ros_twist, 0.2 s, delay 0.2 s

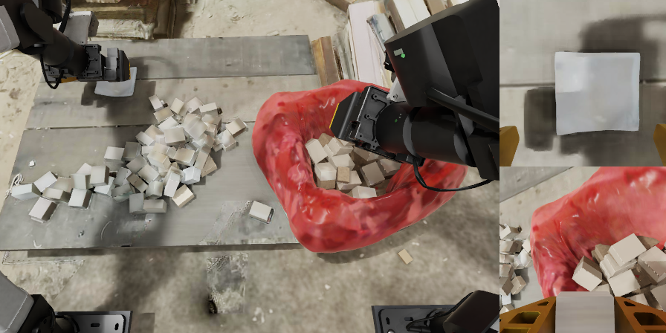R 277 -148 195, 55 17 -82, -19 -93 -32, 34. L 491 318 62, 42 -1 -91, 1 -100 2, 93. Camera 57 9 554, 40 -1 -91, -2 -100 1

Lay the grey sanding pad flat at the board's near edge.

right_twist: {linear: {x: 0.000, y: 0.000, z: 0.000}, angular: {x: 0.00, y: 0.00, z: 0.00}}
right_gripper: {position: 0.030}
left_twist: {linear: {x: 0.052, y: -0.053, z: -0.064}, angular: {x: 0.00, y: 0.01, z: -0.04}}
left_gripper: {position: 0.094}
